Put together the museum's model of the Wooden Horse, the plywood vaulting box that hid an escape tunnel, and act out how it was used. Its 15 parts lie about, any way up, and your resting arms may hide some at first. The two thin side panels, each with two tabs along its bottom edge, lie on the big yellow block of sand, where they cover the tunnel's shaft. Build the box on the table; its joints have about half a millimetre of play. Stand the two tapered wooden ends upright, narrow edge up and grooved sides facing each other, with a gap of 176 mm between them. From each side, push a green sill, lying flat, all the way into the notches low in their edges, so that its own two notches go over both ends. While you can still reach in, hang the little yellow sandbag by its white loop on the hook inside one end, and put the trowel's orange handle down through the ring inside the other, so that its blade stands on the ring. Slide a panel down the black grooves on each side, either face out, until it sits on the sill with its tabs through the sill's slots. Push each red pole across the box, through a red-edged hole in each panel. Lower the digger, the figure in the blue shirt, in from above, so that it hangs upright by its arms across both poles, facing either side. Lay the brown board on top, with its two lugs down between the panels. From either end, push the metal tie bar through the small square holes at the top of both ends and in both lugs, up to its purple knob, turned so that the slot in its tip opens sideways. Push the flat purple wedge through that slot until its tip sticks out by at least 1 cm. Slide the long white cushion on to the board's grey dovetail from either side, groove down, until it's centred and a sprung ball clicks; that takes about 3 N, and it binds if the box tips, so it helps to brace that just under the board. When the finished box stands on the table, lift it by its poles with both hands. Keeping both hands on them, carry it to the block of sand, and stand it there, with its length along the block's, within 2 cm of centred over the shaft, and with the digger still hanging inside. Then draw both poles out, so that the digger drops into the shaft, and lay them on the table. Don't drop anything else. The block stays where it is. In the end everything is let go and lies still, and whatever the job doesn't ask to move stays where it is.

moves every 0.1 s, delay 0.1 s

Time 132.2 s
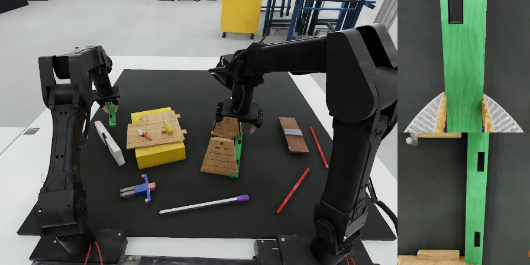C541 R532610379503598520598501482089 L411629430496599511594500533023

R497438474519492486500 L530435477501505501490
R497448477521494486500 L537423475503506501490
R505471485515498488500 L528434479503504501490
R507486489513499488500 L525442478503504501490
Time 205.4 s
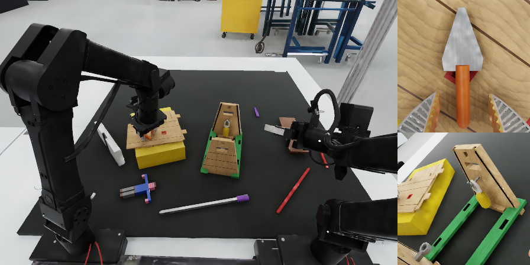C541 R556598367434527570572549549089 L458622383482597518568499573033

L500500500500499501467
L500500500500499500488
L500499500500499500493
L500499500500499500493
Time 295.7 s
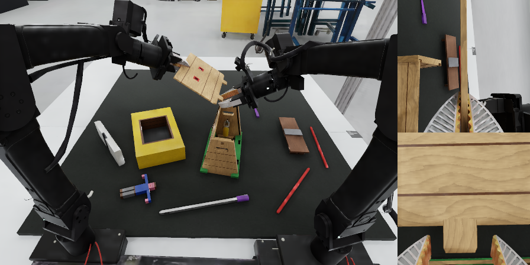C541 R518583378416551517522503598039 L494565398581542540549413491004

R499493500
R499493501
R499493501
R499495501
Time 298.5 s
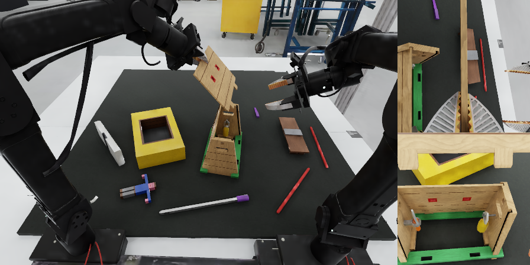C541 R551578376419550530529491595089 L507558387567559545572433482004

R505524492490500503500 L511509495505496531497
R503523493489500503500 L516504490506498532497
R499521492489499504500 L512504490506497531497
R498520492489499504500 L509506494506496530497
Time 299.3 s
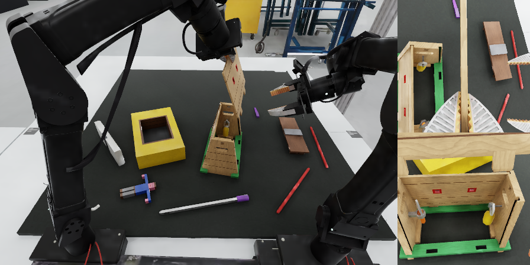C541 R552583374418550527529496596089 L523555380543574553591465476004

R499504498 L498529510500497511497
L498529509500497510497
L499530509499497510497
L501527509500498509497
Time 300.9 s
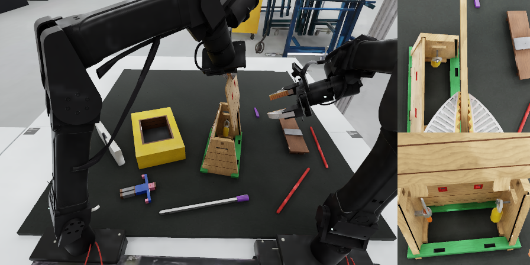C541 R552584374417550525529500596089 L524567382532579552595475479004

L499504502
hold
L499498500
hold
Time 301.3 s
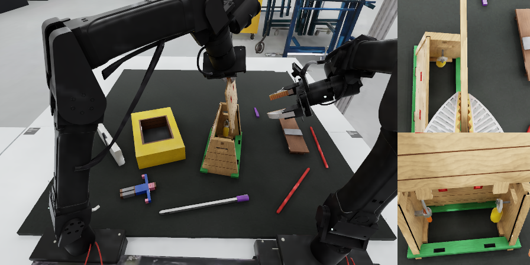C541 R552584374417550525529500596089 L524569383529580552596478480004

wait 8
L500500500
L501501500
L501503500
L502505500499500501497
L502506500
L503506500
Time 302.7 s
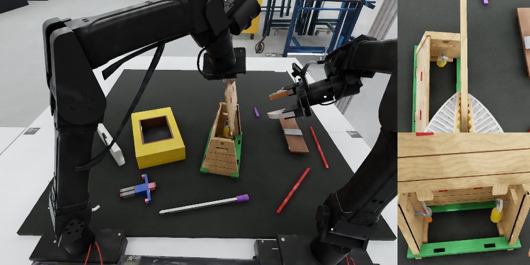C541 R552584374417550525529500596089 L524570383529580552596478480004

L503507500
L503509501499499501497
L503509500
L503509500
L503509500
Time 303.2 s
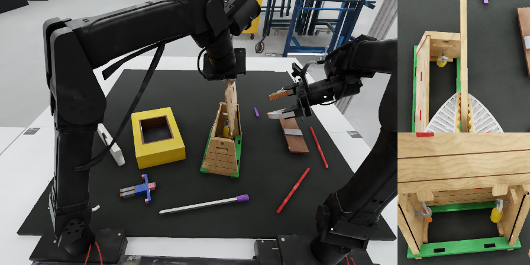C541 R552584374417550525529500596089 L524570383529580552596479480004

L503509501
L503507501
L503507501
L503507500
L503507500
L503507501
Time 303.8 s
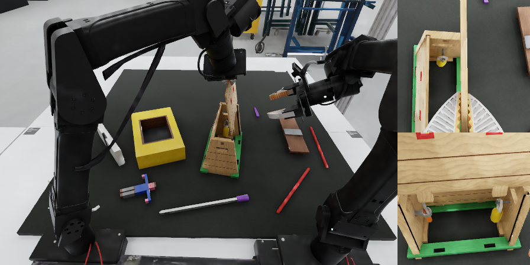C541 R552584374417550525529500596089 L524571383529580552596479480004

L501506501
L500503501
hold
hold
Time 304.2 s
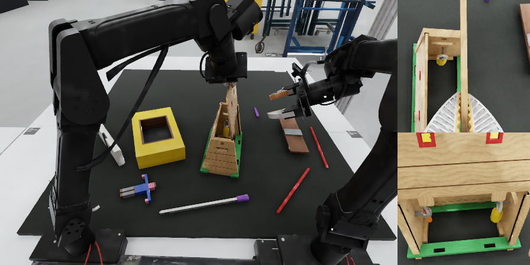C541 R552584374417550525529500596089 L525573383528581551596480480004

hold
hold
L501500500
L501502500
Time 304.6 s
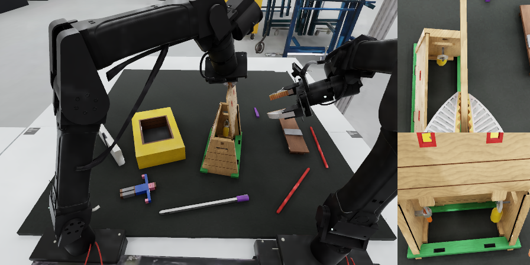C541 R552584374417550525529500596089 L525573383528581552596479481004

L502504500
L502507500
L502508500
L502507499
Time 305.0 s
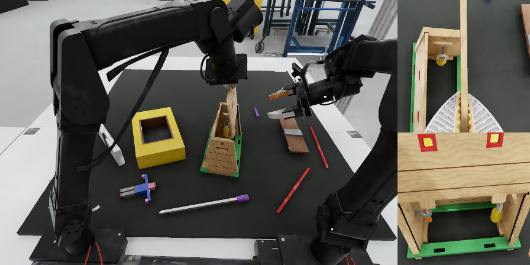C541 R552584374417550525529500596089 L525575383527581551596480481004

L502504499
L501502499
hold
L500498499
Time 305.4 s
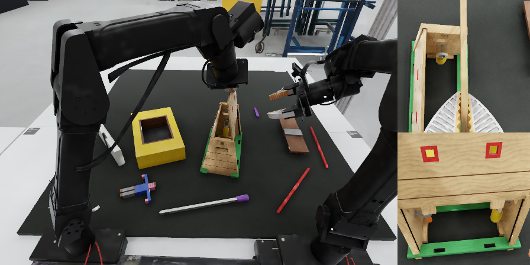C541 R552584374417550525529500596089 L526577383527581551596480481004

L499496499
L499496499
L499496499
L499495499
L499495499
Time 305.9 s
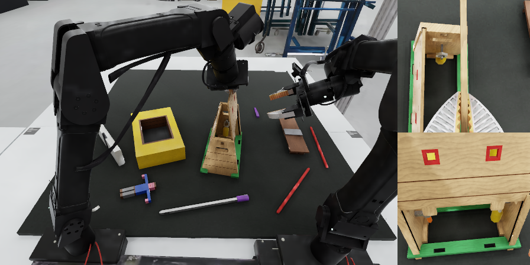C541 R552584374417550525529500596089 L526578383527581551596480481004

L499495499
L499495499
L499495499
L499495499
L499495499
L499495499
L499495499
L499496499
L499496499
L499497499
hold
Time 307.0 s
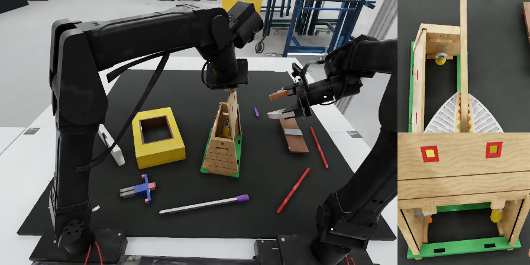C541 R552584374417550525529500596089 L525577383528581552596479481004

hold
L501503500
L501503500
L500503500
L501503500
L501503500
L500503500
L502506500499500501509
L503508500
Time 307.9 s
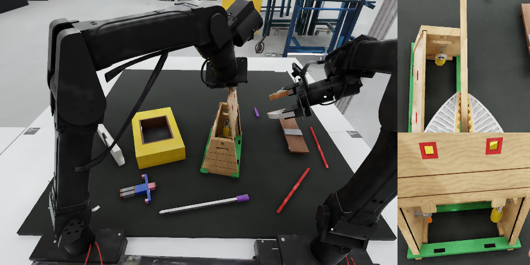C541 R552584374417550525529500596089 L525576383528581552596479481004

L503509500
L503511499
L504513499499500502500
L504510499
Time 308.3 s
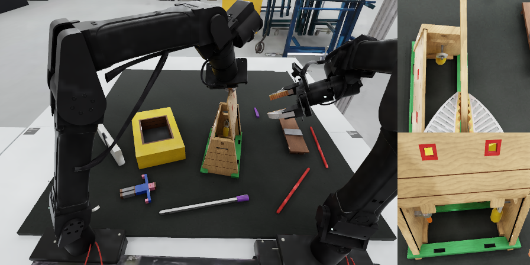C541 R552584374417550525529500596089 L525577383528581552596479481004

L504508500
L503508500
L503507500
L503508500
L503507501
L503507501
L503506501
L503506501
L503506501
L502506501
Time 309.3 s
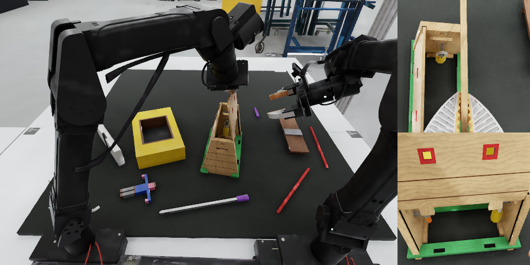C541 R552584374417550525529500596089 L526578382527581552596480481004

L502505502
L501502501
hold
hold
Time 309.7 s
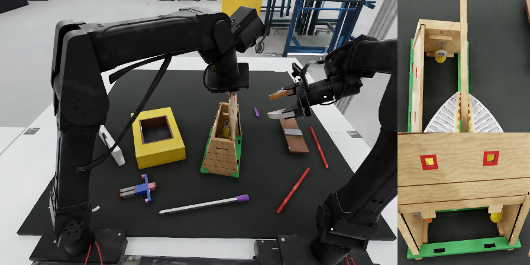C541 R552584374417550525529500596089 L526579382526582551596481481004

hold
L502502501501500499500
L503504501
L504505502501500498500
L503504501
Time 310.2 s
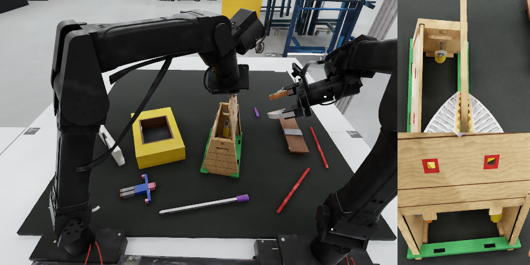C541 R552584374417550525529500596089 L526581383526581552596481481004

L503504501
L503504500
L503503500
L503503500
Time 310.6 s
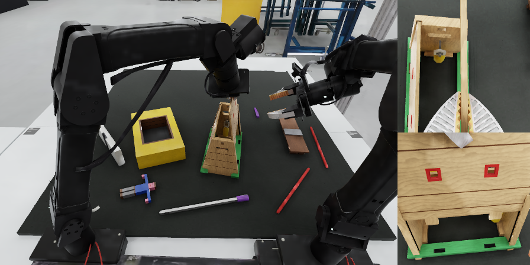C541 R552584374417550525529500596089 L527583383526581552596481481004

L503503500
L503504500
L503503500
L503503500
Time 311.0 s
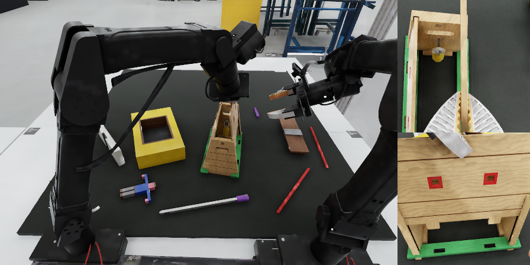C541 R552584374417550525529500596089 L528586383527582551596481481004

L503503500
L503504500
L503504500
L503504500
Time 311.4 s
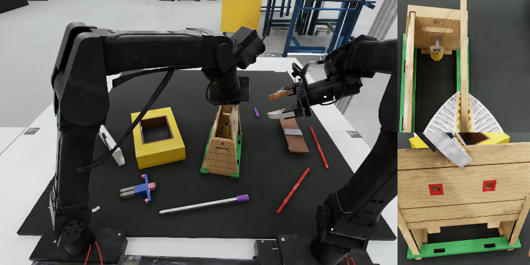C541 R552584374417550525529500596089 L528589383527582551596480481004

L503504500
L503504500
L503504500
L503504500
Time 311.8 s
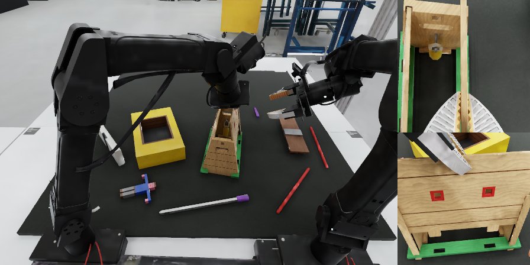C541 R552584374417550525529500596089 L529592382527581551596480481004

L503506500
L503506500
L504506500
L504507500
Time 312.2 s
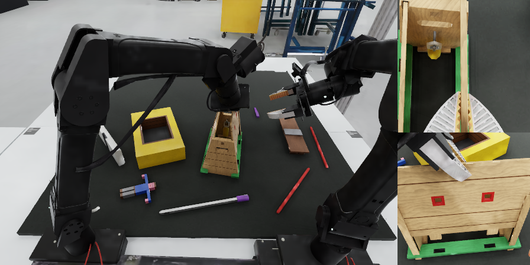C541 R552584374417550525529500596089 L529594382527581552596480481004

L504508500
L504509500
L504509501
L503508500
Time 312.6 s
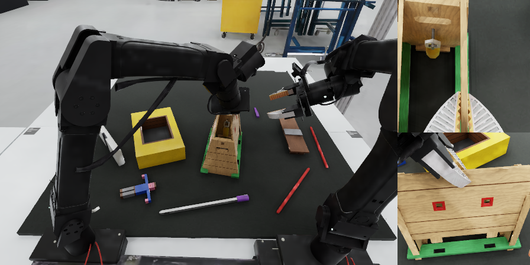C541 R552584374417550525529500596089 L529596382527581552596480481004

L503508500
L503509500
L503509500
L502509500
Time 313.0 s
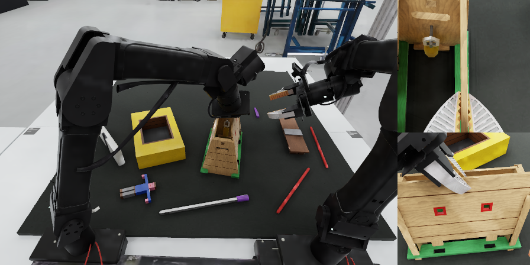C541 R552584374417550525529500596089 L530599382527581552596480481004

L501508500499500500500
L501505500
L500504500
L500502499
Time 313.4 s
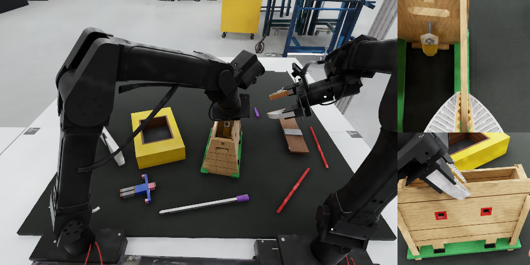C541 R552584374417550525529500596089 L530601382527581552596480481004

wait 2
L501503500
L502505500500500499500
L502508500
L503510500
L502507500
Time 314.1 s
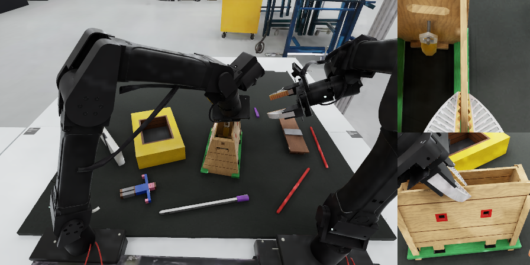C541 R552584374417550525529500596089 L531602382528581552596479481004

L503509500
L503511499
L503510499
L503511499
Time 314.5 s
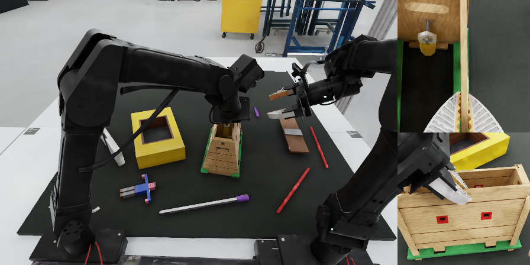C541 R552584374417550525529500596089 L531604382528580552596479481004

L502511499
L502510499
L501510498499500501500
L501508498
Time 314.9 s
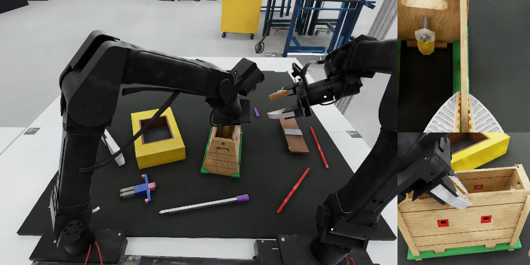C541 R552584374417550525529500596089 L531605382528580553596479481004

L501507498
L500505498
L500504499
L500504499
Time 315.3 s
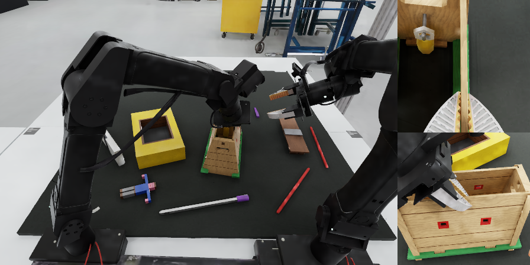C541 R552584374417550525529500596089 L532607382528581552596479481004

L500504499
L500503499
L500503499
L500502499
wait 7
R502504498496506499460 L499501499499500501518
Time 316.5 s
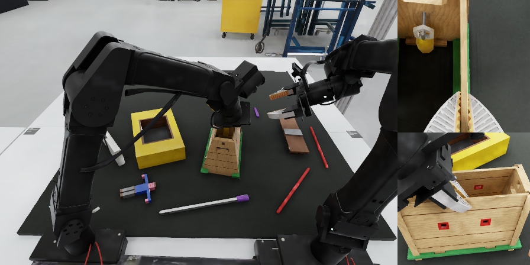C541 R552584374417550525529500596089 L532607382528581552596479481004

R505508496493512498460 L498502498499499501518
R506512490488519497460 L495494494499500501511
R507512486487523495481 L491485491
R508510485486525494490 L488476487
